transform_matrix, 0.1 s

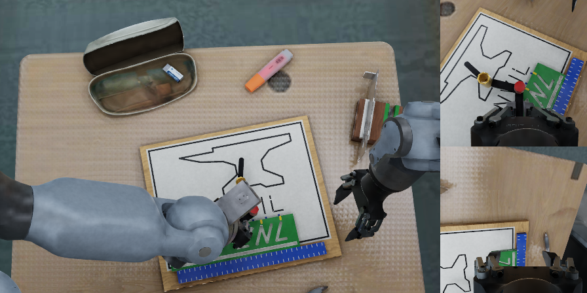R 317 -177 133, -24 27 -93, -97 -16 20, 70. L 335 -2 73, 20 -27 -94, -82 -58 -1, 14. Camera 110 50 1324, 28 -1 -96, -4 -100 0
right matrix: 0.091 -0.967 -0.240 0.317 -0.949 -0.157 0.273 -0.177 -0.301 0.203 -0.932 0.133; gripper: 0.070
left matrix: 0.538 -0.818 0.204 0.335 -0.771 -0.575 -0.272 -0.002 0.340 -0.011 -0.940 0.073; gripper: 0.014

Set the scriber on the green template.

right matrix: 0.091 -0.966 -0.241 0.316 -0.949 -0.157 0.273 -0.177 -0.302 0.204 -0.931 0.133
left matrix: 0.510 -0.838 0.192 0.330 -0.789 -0.545 -0.283 -0.023 0.342 -0.007 -0.940 0.073; gripper: 0.000
